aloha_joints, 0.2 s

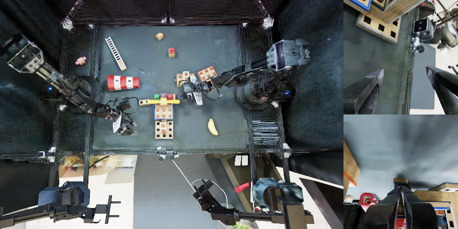R joints 0 2 51 -40 -12 31, -31 -67 46, -13 70 -70, -98 -19 -1, 3. L joints -41 -13 60 -52 -19 -12, -203 163 104, -34 -75 -57, -73 -17 66, 54. Camera -310 -5 1035, 19 -1 -98, -1 -100 1
[-0.715, -0.222, 1.049, -0.916, -0.323, -0.216, 0.83, -0.008, 0.040, 0.888, -0.696, -0.213, 0.543, 0.04]

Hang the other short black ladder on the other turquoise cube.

[-0.774, -0.200, 1.138, -1.032, -0.508, -0.038, 0.83, -0.009, 0.049, 0.883, -0.715, -0.213, 0.561, 0.03]
